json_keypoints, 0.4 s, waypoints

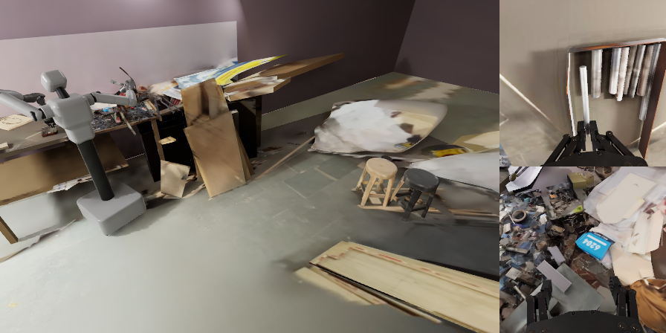R 359 -543 144, 72 40 -57, 48 -88 -1, 72. L 366 83 40, -1 2 -100, 30 96 1, 7. Camera -2399 723 1097, 49 -66 -57, -80 -60 0
{"right": {"points": [272.7, -591.2, 212.0, 336.8, -502.4, 144.7, 381.2, -583.2, 143.5]}, "left": {"points": [367.0, 81.2, 159.9, 369.8, 96.1, 40.1, 361.9, 70.7, 39.7]}}

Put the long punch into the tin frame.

{"right": {"points": [272.7, -591.2, 212.0, 336.7, -502.3, 144.7, 381.2, -583.2, 143.5]}, "left": {"points": [359.7, 85.1, 161.9, 362.6, 95.2, 41.9, 355.6, 76.5, 41.8]}}
